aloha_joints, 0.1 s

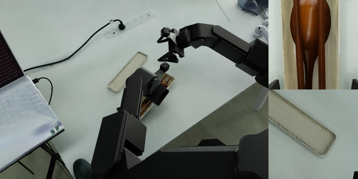R joints -17 20 13 -93 -17 30 53, 497 -156 88, 65 38 -66, 65 -73 22, 83. L joints 49 -20 -73 80 49 -32 -64, 403 -3 29, 0 -34 -94, -100 -4 1, 70. Camera 118 431 814, 37 -42 -83, -74 -67 1
[0.853, -0.346, -1.274, 1.394, 0.856, -0.559, -1.109, 0.70, -0.300, 0.342, 0.223, -1.625, -0.294, 0.517, 0.924, 0.83]

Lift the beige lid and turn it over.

[0.899, -0.384, -1.233, 1.501, 0.956, -0.529, -1.200, 0.72, -0.464, 0.354, 0.329, -1.462, -0.365, 0.687, 1.009, 0.84]
